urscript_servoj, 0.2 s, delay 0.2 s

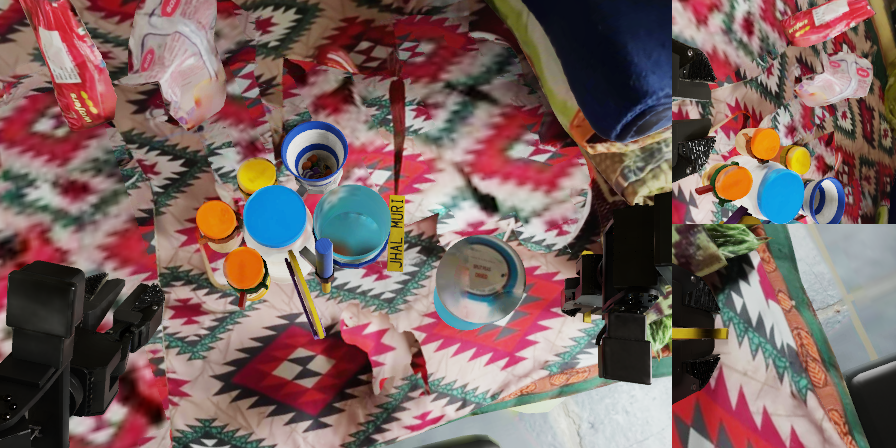R joints -55 -79 91 -112 42 -22 62, 258 -387 18, -7 -17 -98, 37 91 -18, 9. L joints -118 87 -137 -150 97 24 46, 367 187 229, 67 -23 -71, -41 -91 -10, 17. Camera 158 6 865, 34 -8 -94, -23 -97 0
servoj([-0.9513, -1.3792, 1.5860, -1.9509, 0.7255, -0.3833, 1.0863]) # right
rq_move(226) # right
servoj([-2.0619, 1.5102, -2.3863, -2.6217, 1.6893, 0.4218, 0.8019]) # left
rq_move(203) # left

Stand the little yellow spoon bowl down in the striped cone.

servoj([-1.0580, -1.4703, 1.4916, -2.0600, 0.4961, -0.4608, 1.2503]) # right
rq_move(255) # right
rq_move(201) # left
